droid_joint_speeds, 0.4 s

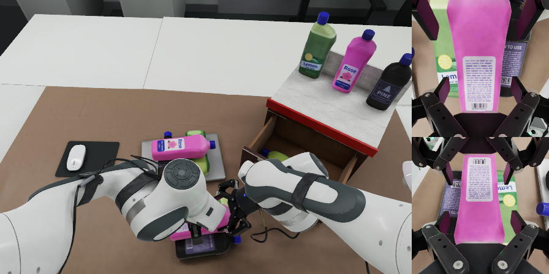R joints 36 -10 5 -146 69 141 -121, 314 -2 116, -13 68 -73, 96 28 9, 88. L joints -31 -16 -25 -144 -3 135 24, 294 60 106, 9 -2 -100, -96 -28 -9, 88. Camera -4 -7 924, 60 6 -80, 8 -100 -1

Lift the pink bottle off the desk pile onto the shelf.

[0.01, 0.16, 0.00, 0.02, 0.17, 0.06, -0.21, 0.00, 0.02, 0.14, -0.02, -0.06, 0.08, 0.19, -0.06, 0.00]
